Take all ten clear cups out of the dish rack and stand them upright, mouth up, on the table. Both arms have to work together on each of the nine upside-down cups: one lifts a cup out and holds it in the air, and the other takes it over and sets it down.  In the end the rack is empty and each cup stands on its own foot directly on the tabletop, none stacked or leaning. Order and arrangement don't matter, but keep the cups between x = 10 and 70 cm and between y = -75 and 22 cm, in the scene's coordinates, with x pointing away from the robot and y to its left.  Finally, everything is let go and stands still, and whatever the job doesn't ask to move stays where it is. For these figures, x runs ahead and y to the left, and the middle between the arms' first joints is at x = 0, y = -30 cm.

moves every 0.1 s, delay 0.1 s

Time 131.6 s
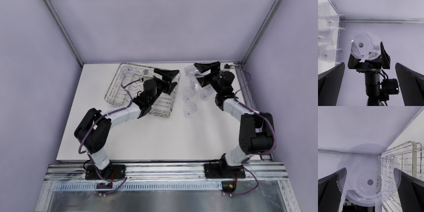C560 R550674408461507592522598502081 L517671396550507587508400503084

R524524444503498450490 L436533548487478551500
R528535448501501448490 L439535544485477555500
R533547452499503447490 L436543543483476558500
R534556455497505446490 L431555544480473560500
R533557456498505446490 L426562543478472562500
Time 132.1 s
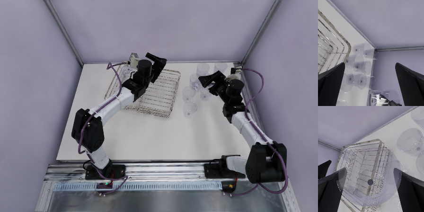C560 R558677391470517594573568511081 L499669412519529594551416516084

R532560460499505446490 L422559539478471562500
R531562463500505446490 L420550537479472562500
R528569475499504456490 L417544535480471562500
R524572487500504466490 L415541533480471562500
R517559499502503480490 L412545532481473557500
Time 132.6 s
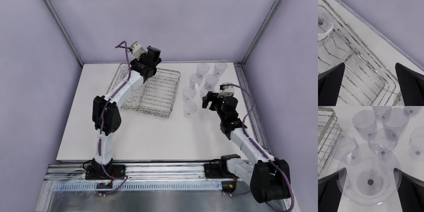C560 R568700378490530595599513506081 L480680429470542586581463546084

R509545506504501490490 L410548530482475553500
R502521509507499497490 L421549520485481540500
R499505510509499501490 L437542514490486528500
R498497505508499502490 L459530508496491517500
R498496500506499503490 L475524505499494511500
